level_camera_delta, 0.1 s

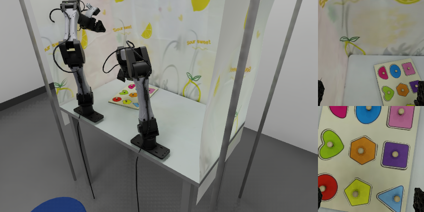R -171 642 1268, 11 87 48, 96 4 -28, 91. L -352 351 1368, 51 56 66, 79 0 -61, 93. Camera 787, 0 54 84, 100 0 0

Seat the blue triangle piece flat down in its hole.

R486475505501511497503 L500500500500500500501
